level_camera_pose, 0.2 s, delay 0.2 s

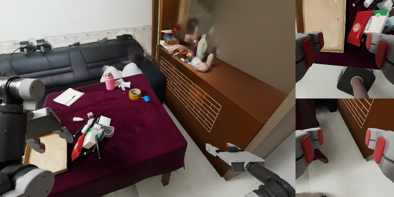R 416 752 465, 1 66 75, 100 -1 -1, 106. L -451 617 396, -10 97 21, 91 1 41, 106. Base. Head 0 39. Camera 792, 0 64 77, 100 0 0
R604688366501566575600499499106 L387654349490597521591501541106 B500500500 E500500

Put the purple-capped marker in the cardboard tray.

B519496484
